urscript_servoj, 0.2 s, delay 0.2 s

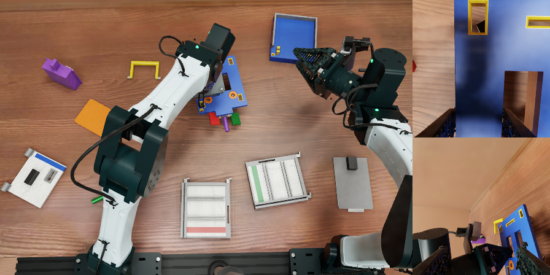R joints -7 91 50 19 -50 60, 431 -176 218, 69 67 -25, -2 -33 -94, 49. L joints -28 128 103 -55 -10 -37, 434 51 74, 26 6 -96, 18 -98 -1, 31. Camera 18 46 899, 33 -1 -95, -3 -100 0
servoj([-0.1155, 1.5809, 0.8648, 0.3340, -0.8666, 1.0479]) # right
rq_move(117) # right
servoj([-0.4807, 2.2277, 1.8047, -0.9515, -0.1698, -0.6530]) # left
rq_move(167) # left

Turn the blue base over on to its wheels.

rq_move(116) # right
servoj([-0.4838, 2.2376, 1.8095, -0.9495, -0.1740, -0.6516]) # left
rq_move(197) # left
